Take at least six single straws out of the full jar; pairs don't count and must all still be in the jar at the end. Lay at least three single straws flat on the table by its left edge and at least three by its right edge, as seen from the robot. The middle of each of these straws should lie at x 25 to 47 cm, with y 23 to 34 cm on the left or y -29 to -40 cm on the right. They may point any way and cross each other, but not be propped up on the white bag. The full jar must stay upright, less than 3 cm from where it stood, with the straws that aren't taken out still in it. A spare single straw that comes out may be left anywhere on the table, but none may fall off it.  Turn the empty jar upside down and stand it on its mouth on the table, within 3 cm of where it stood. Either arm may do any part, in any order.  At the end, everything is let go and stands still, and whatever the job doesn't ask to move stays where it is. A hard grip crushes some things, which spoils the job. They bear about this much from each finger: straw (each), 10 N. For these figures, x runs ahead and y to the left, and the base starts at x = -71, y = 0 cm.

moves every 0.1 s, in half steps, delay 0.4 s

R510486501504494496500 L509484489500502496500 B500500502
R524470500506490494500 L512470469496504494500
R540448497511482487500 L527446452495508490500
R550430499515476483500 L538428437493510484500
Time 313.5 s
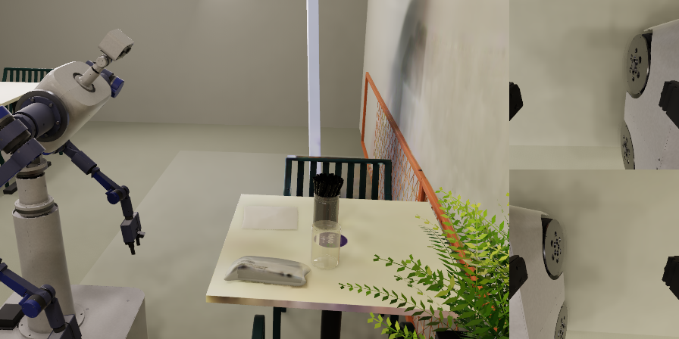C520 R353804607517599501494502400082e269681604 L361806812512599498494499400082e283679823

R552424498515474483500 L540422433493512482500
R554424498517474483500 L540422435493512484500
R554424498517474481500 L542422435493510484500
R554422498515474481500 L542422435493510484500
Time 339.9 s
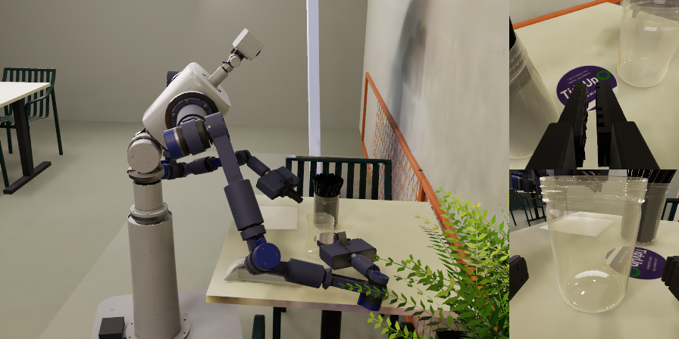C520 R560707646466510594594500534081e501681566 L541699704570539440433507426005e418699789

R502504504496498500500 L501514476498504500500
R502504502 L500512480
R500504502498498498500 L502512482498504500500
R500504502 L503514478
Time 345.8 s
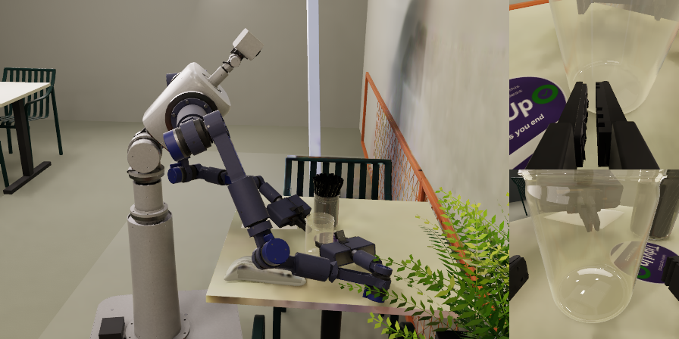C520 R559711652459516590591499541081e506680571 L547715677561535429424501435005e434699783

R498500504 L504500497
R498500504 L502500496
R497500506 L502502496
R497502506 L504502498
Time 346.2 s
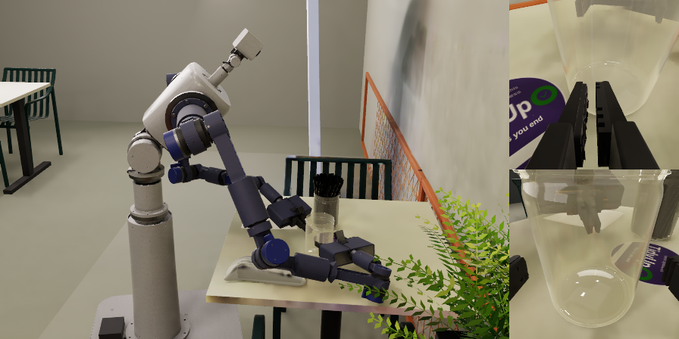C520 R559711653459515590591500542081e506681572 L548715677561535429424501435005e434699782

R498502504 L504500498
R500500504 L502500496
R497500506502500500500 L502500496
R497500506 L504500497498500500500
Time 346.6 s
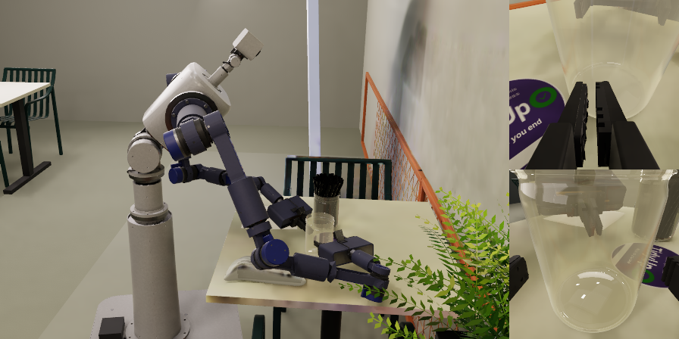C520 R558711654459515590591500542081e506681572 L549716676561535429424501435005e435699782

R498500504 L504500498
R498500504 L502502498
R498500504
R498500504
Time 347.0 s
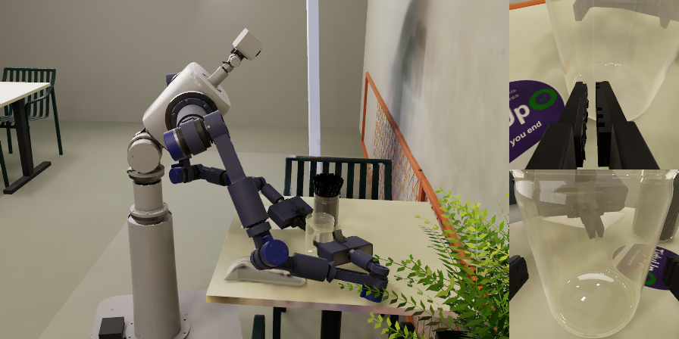C520 R558712655459514590591500542081e505681572 L549716675561535429424501435005e436698782

R497502506 L502500498
R497502506
R499500506 L502500498
R500500504502500502500
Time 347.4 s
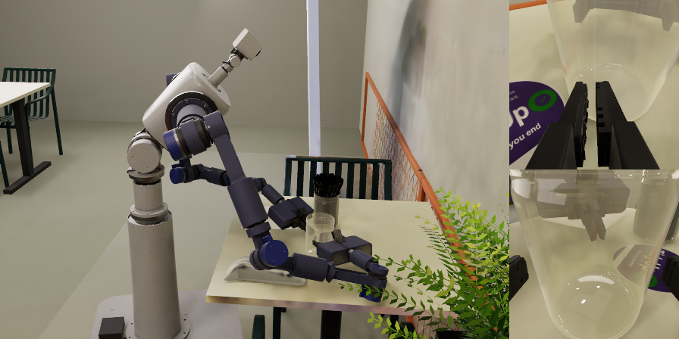C520 R557712656459514590591499542081e505682573 L549716675561534429424501435005e436698782

R498500504 L502500496
R498500504
R500500500 L500500500
hold
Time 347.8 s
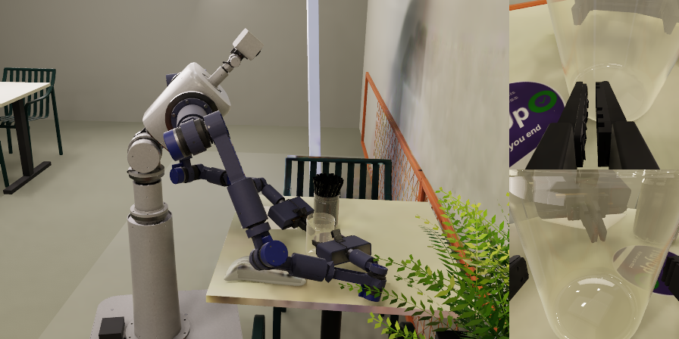C520 R557712657459514590591499542081e505682573 L550716675561534429424501435005e436698781

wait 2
R500500502
R500502504
R501500506502502500500
R502500504
R500502502502500500495
R500500502502500500495
R500500502500500500492
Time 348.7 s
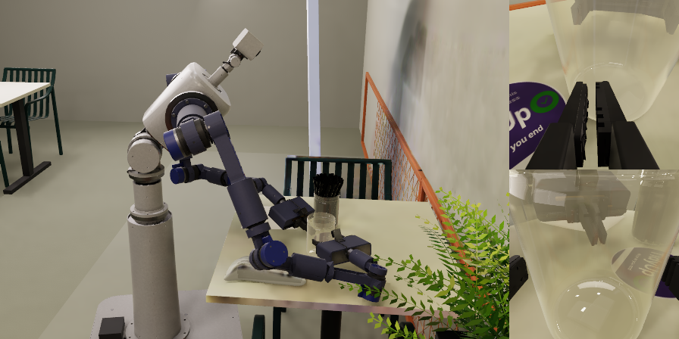C520 R557712658459512591591500541082e505682573 L550716675561534429424501435004e437698781

R500500502500500500495
R500500500500500500495
R500500500500500500506
hold
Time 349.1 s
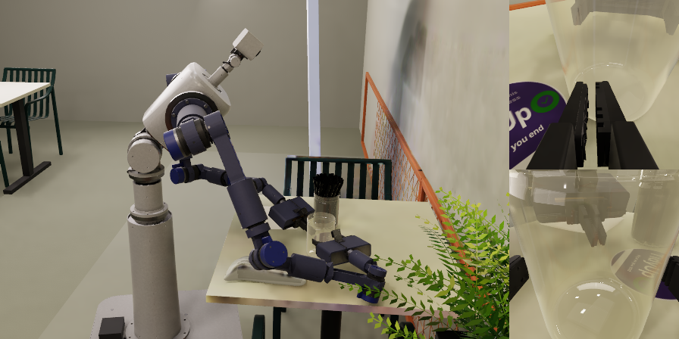C520 R557712658460511591591500541081e505683574 L550716675561534429424501435004e437698781

hold
hold
R501490494 L503488492
R503480488 L504478486
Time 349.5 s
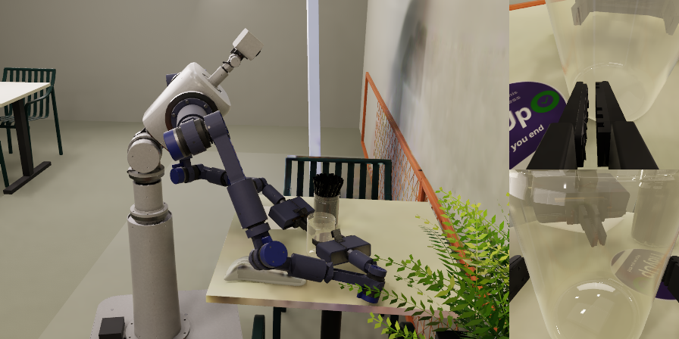C520 R557712658460511591591500541080e505683574 L550716675561534429424501435004e437698781

R507474475 L505472472
R509472463 L509470461
R508480469 L508476467
R505490478 L505486476
R504492484 L502490482
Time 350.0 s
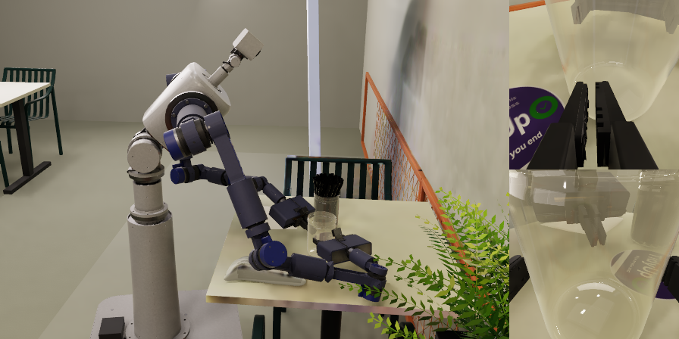C520 R558709656460512591591500541080e505682572 L551714673561535429424501435004e437698779

R502494486 L502490484
R501494488 L504492486
R503494488 L503492488
R503494490 L503492488
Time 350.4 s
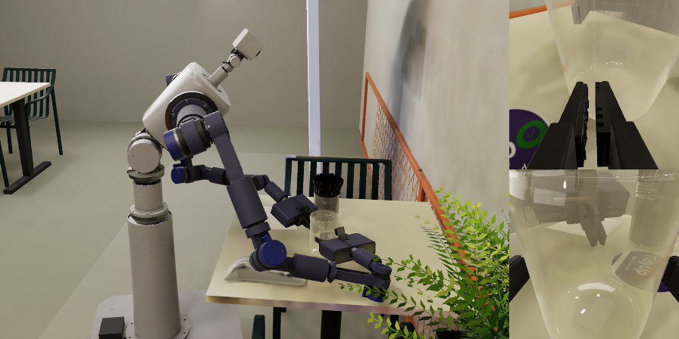C520 R559706650460512591591500540080e505681569 L552710668561535429424501435004e439696773

R503496492 L501494490e514500504
R501498492 L501494490e515500506
R501496492 L503496490
R503496492 L503496492
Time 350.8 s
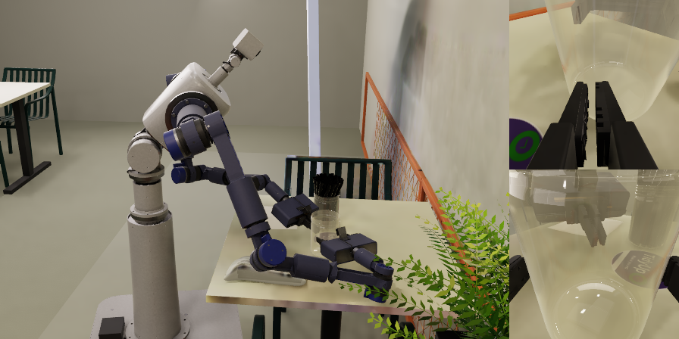C520 R559705647460512591591500540080e505680568 L553709665561535429424501435004e440695771

R501498494 L501494492
R500498496 L501496492
R500498496 L501496494
R500498496 L501496494e511500507
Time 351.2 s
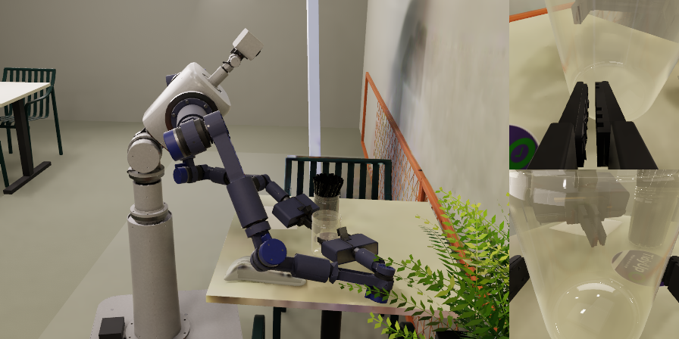C520 R560704646460512591592500540080e505679567 L553708663561535429424501435004e442695771

R500498496 L501496494e513502508
R502498496 L502496496
R500498496 L501496494
R500498496 L501496494
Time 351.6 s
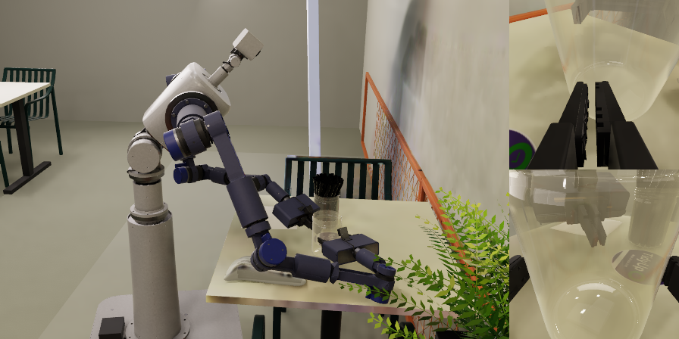C520 R560704644460512591592500540080e505679566 L553708662561535429424501435004e442695770

R500500496 L501496494
R500498496 L501498494
R500498496 L501498494e513500508
R500498496 L503496494e515502510
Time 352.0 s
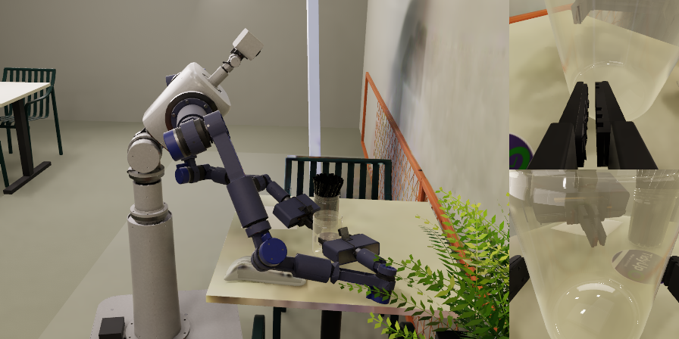C520 R560703644460512591591500540080e506678566 L554708661561535429424501435004e444695771

R500498496 L502496496
L500496496
hold
hold
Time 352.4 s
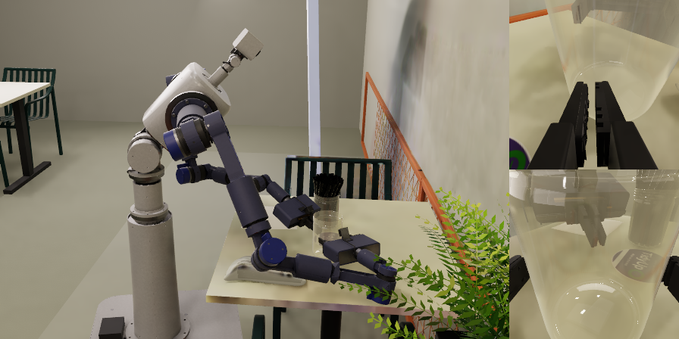C520 R560703643460512591592500540080e506678565 L554707660561535429424500435004e445694771

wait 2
R500500502481504540500
R500500502462510582500
R500500500459512592500
R500500500459512590500
R500500500459512590500
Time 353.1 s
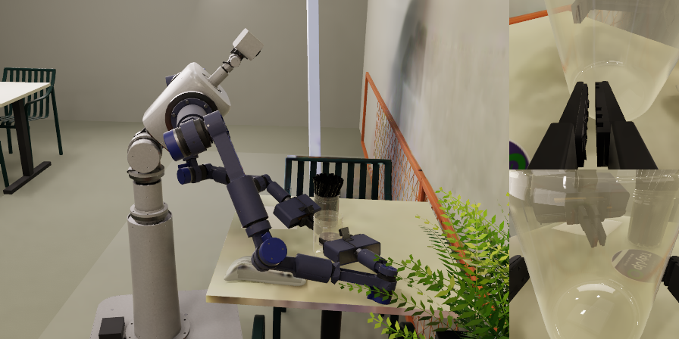C520 R561703642460512591592507539080e506678565 L554707660561535429424501435004e446694771

R500500500459512592500
R500500500459512592500
R500500502459510590500
R500500500459510590500
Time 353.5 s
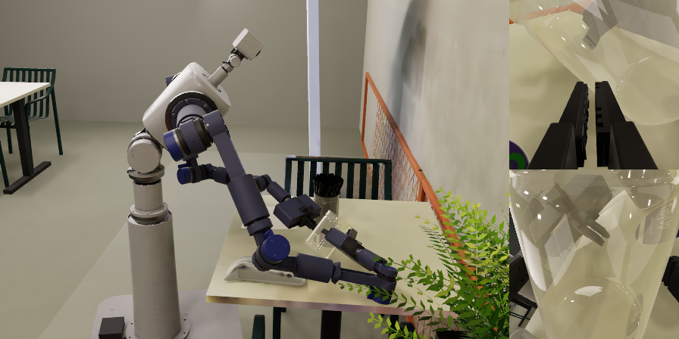C520 R561703642460512591565574519080e507676563 L554707660561535429424500435004e446694771

R500498500459512592500
R500498500459512592500
R500500502459512590500
R500500502459512590500
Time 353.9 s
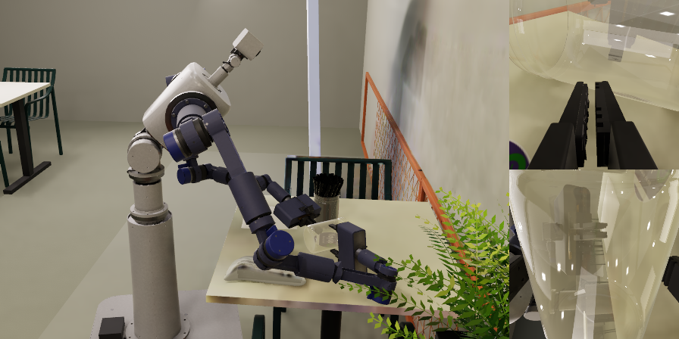C520 R561703642459512591500599487080e508673560 L554707660561535429424500435004e446694771

R500498500459512590500
R500498500459512590500
R500500500459512590500
R502500502478506550500
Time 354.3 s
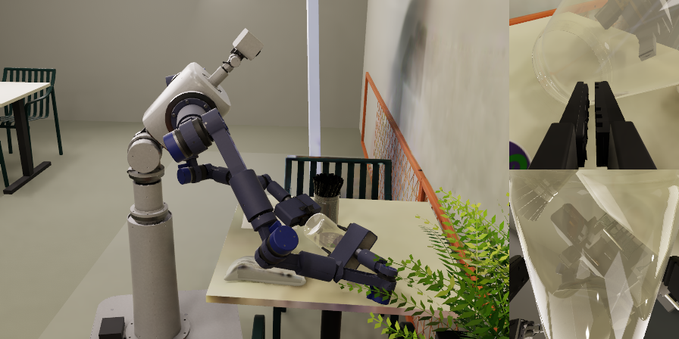C520 R560703642459512590435566462080e509670558 L554707660561535429424500435003e446694771

R502500502497502510500
hold
hold
hold
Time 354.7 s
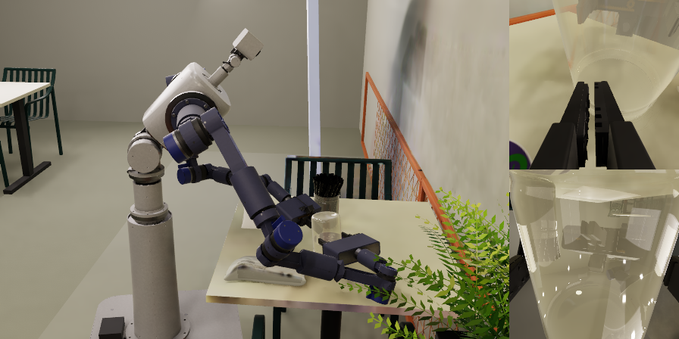C520 R560703642459512590409502458080e510667556 L554707660561535429424501435003e446694771

hold
R500506500 L498504500
R500514500 L500508500
R502516502 L500508500
R502514502 L500508500
R502512502 L500508500
R500510502 L500506500
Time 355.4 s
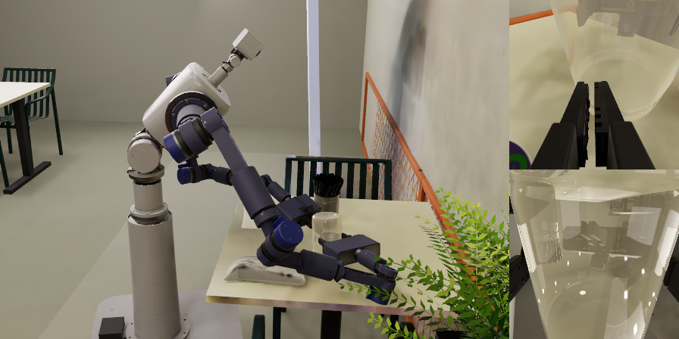C520 R560703642459511590409500459080e511667556 L554707660561535429424501435003e446694771

R500510500 L498506500
R502510500 L498504498e509502511
R502508502 L500504498e511502511
R502504502
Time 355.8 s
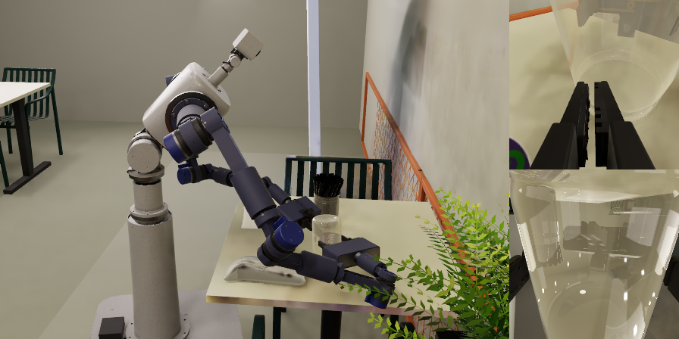C520 R560706642459511591409500459080e511668558 L555710660561535429424501435003e446695772

R500506500 L500502500
R500506500 L500502500
R500506502 L500504500
R502506502
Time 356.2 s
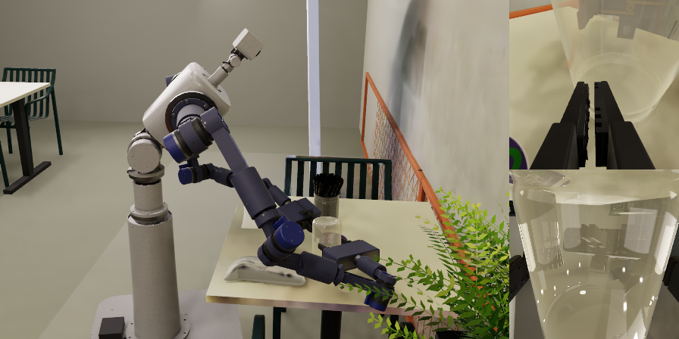C520 R560708642459511591409500459080e511669559 L554711660561535429424501435003e447695773

R502504500 L498502498
R500504500 L498504498
R500506502 L500504500
R502506502 Le509502509
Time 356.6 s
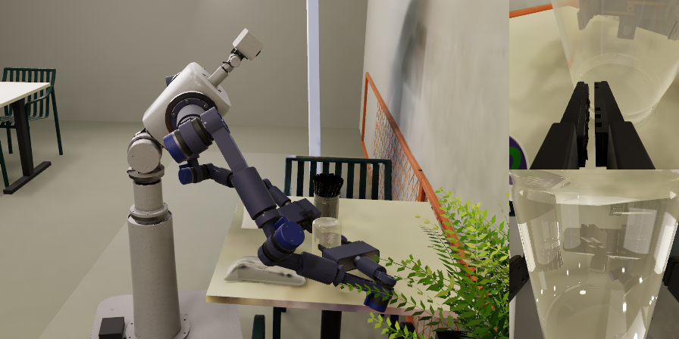C520 R560709642459511591409500459080e511669559 L555712660561535429424501435003e447695773

R502506500 L500502500
R500504500 L500502500
R500504500 L500502498
R500506500 L500502498
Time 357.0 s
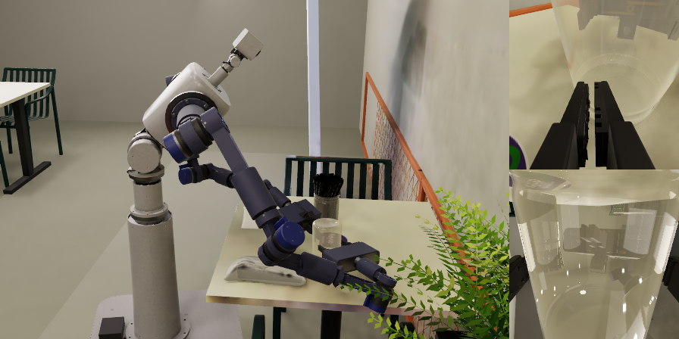C520 R560710642459511591409500459080e511669560 L555713660561535429424501435003e447695773

R502506502 L498504500
hold
hold
hold
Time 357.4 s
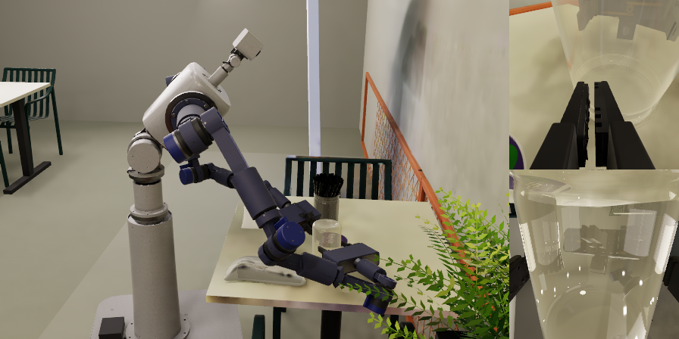C520 R560710642459511591409500459080e512669561 L554713660561535429424501435003e448695774

hold
hold
R500504500 L500502498
R500508500 L500506498
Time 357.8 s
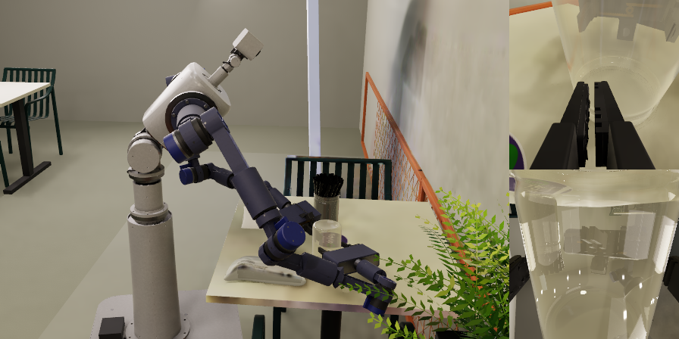C520 R560711642459511591409500459080e512670561 L555714660561535429424501435003e448695774

R500506502500500500514
hold
hold
hold
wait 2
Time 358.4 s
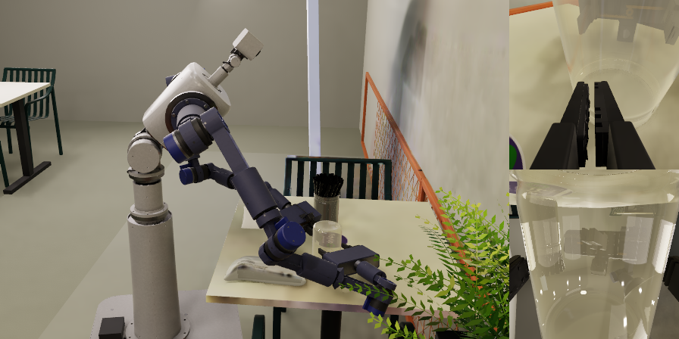C520 R560712642460511591409500459081e512670562 L555714660561535429424501435003e448695774

R505496491 L493494509
R508492481 L488490519502498500500
R511490479 L485490520
R511490479 L483492522502496500500
R510490481 L485492520
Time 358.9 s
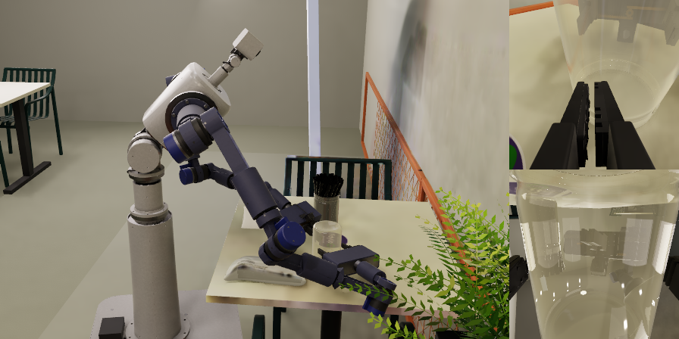C520 R560712642459511591409500459082e512670562 L555713660561534429424501435003e447695774

R510488481 L487492521
R511486479 L489492523502498498500
R511484477 L489492525
R511484477 L487492523502496500500
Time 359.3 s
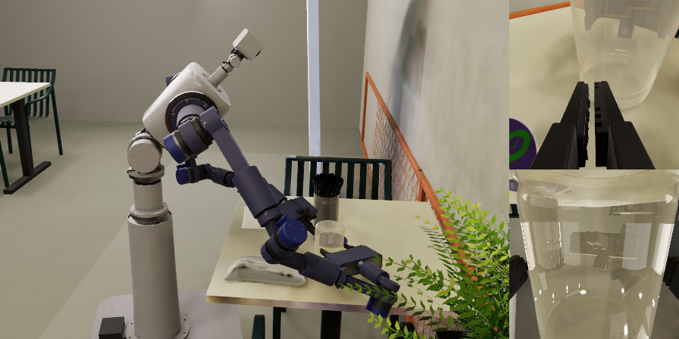C520 R562711639459511591409500459082e513668561 L551711664563535430425501434003e444696776

R511484477 L489492525
R511484479 L487490525
R511486479 L489490525502498500500
R508488483 L492494519
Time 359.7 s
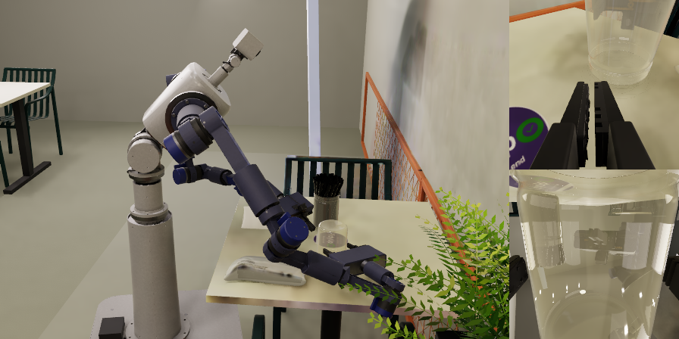C520 R564708634459511590409500459082e515666560 L549708669564535431426502432003e440697779

R508484487500500496495 L492494519502498500506
R505480489503498492495 L493492523502496498506
R506478487503498490495 L493490525
R505478489503500490505 L491490525502498500500
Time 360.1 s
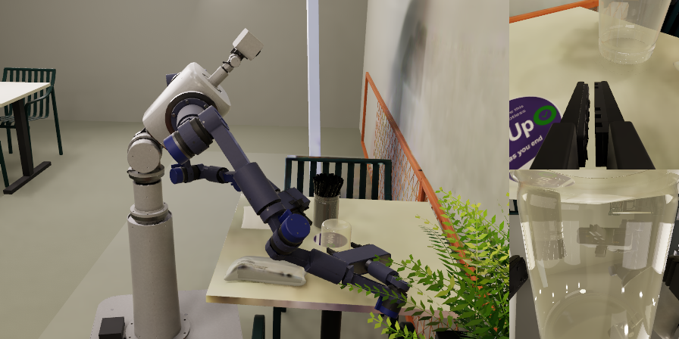C520 R566705630459511590409500459082e516664559 L547706673565536433428503431003e437698781

R505478489505500491500 L493490527
R505480489505498491500 L493490527502496500500
R507480489503498492500 L493492527
R505482491503500494500 L494494519
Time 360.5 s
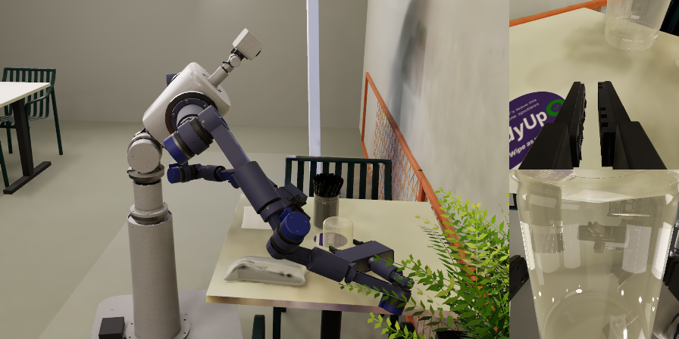C520 R567701627459512590409505458081e516663558 L545704678567536435429504430007e434699783

R503482494503500492500 L496494520502498500510
R502480496505498491500 L495490524502496498510
R502478496505498491500 L495490528502498498505
R500480498503500490500 L495492528502498500500
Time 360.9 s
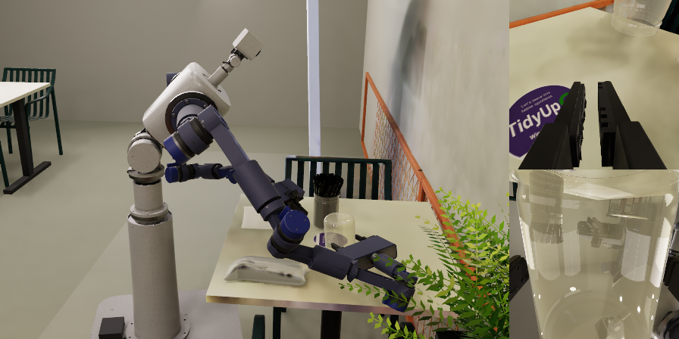C520 R568697625459511590410512457081e517661556 L544702683568537436430505429007e431699786

R500480498503500490500 L497490526
R500480498505498491500 L497490526502498500500
R502478498505498491500 L497490528504496500500
R502482498503500492500 L497492522
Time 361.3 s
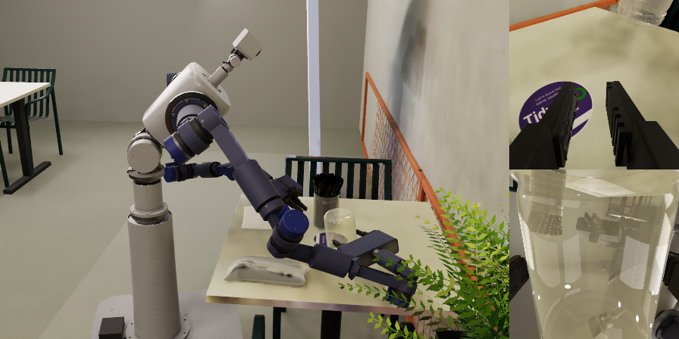C520 R568692624458511590412519457081e516660554 L543700688569537438432506427017e429699788

R500484498503500492500 L498492520
R500482500505500491500 L499492524502498500500
R500482502505498491500 L499490528
R500482502503498490500 L499488528502496498500
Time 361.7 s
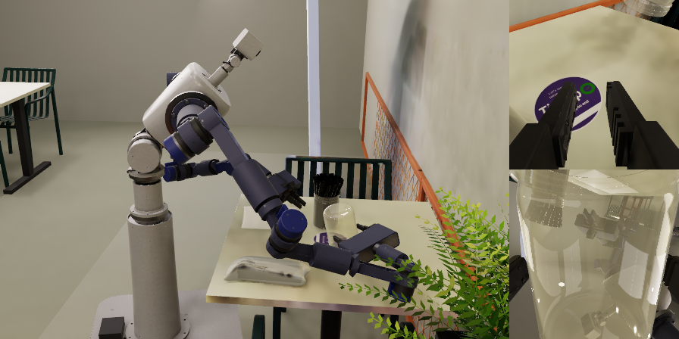C520 R569688624458511590414526457080e515659553 L542697693570538440433507426017e428700790

R500480504503500490500 L499490526
R500480502505500491500 L499490526
R498482502505498491500 L499490528502498500500
R500486502503498492500 L499492522
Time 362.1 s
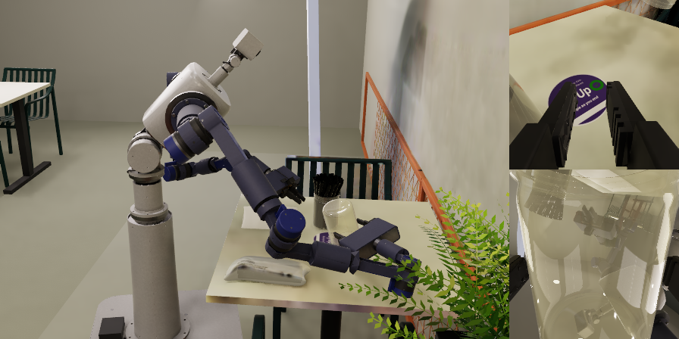C520 R568684624458511590416533457080e515658551 L542695699571539442434508425017e427700793

R500486504503500492500 L502492520502498500500
R497484506503500492500 L501490524502496500500
R495484505503498490500 L503488527
R497484506505498491500 L503488527502498498500
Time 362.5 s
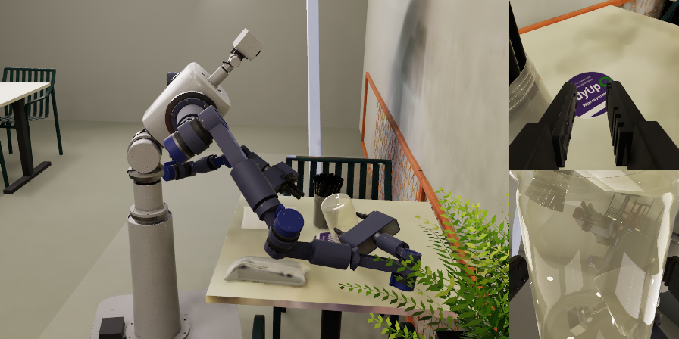C520 R568680624458511590419540458080e514658550 L542693704572539443436509424017e426700795

R497484508505500491500 L503490527
R497484508505500491500 L503490527502496500500
R497484506503498490500 L503490527
R497488506503498492500 L502490520
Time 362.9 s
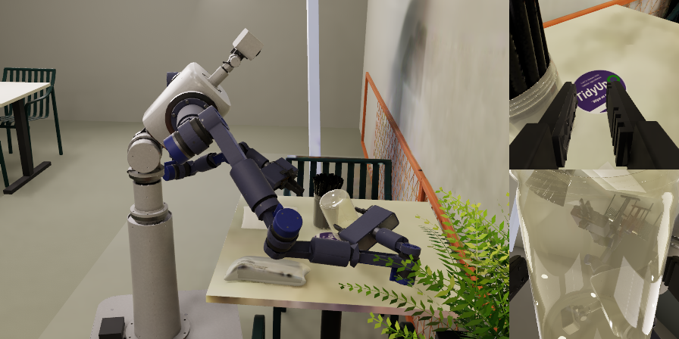C520 R568677626458512590422546458080e513657548 L542691709573540445437509423017e425700796

R497488508503500492500 L504490521502498498500
R497486510505500491500 L505488523
R495486509505498491500 L507488525502496500500
R495488511505498491500 L507488527
